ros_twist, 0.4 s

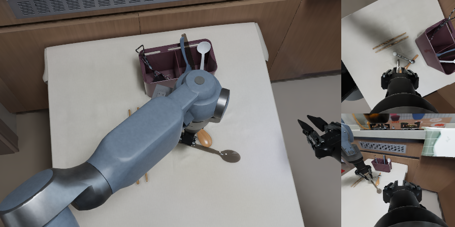R 407 -289 173, 74 24 -63, 30 -95 -1, 22. L 437 -37 54, 2 -1 -100, 89 -45 2, 22. Camera 106 60 1154, 34 -5 -94, -14 -99 0

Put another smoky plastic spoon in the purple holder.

right_twist: {linear: {x: -0.003, y: -0.006, z: 0.002}, angular: {x: 0.00, y: 0.01, z: -0.02}}
right_gripper: {position: 0.022}
left_twist: {linear: {x: -0.002, y: -0.007, z: -0.004}, angular: {x: -0.02, y: 0.01, z: 0.00}}
left_gripper: {position: 0.022}
